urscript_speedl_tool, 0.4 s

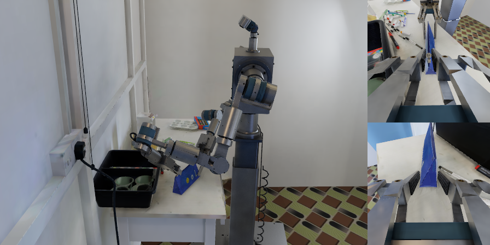R 53 850 1613, -38 60 -71, -88 1 47, 45. L -28 778 1479, 36 64 68, 88 0 -47, 13. Camera 880, 0 34 94, 100 0 0

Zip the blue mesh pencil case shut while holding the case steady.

speedl(in_tool([0.000, 0.000, 0.000, 0.00, 0.00, 0.00]), a=5) # right
rq_move(157) # right
speedl(in_tool([-0.008, 0.000, -0.008, -0.01, 0.01, 0.00]), a=5) # left
rq_move(255) # left
